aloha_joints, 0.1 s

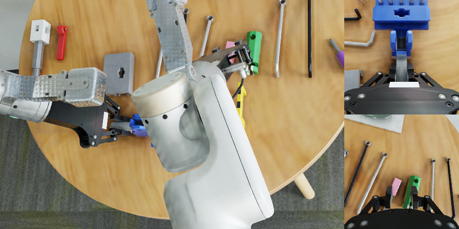R joints 32 -11 -20 -65 0 59 -15, 603 -61 59, 65 -2 -76, 21 -96 21, 27. L joints -66 27 94 -49 -31 3 -55, 500 108 19, 1 -51 -86, -100 -1 0, 14. Camera 309 -208 715, 28 31 -91, 10 -95 -29
[-1.152, 0.478, 1.633, -0.858, -0.547, 0.058, -0.962, 0.20, 0.567, -0.188, -0.340, -1.136, -0.001, 1.025, -0.256, 0.39]

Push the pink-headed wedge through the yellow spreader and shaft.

[-1.152, 0.478, 1.633, -0.858, -0.547, 0.058, -0.962, 0.00, 0.588, -0.190, -0.358, -1.097, 0.107, 1.005, -0.350, 0.40]
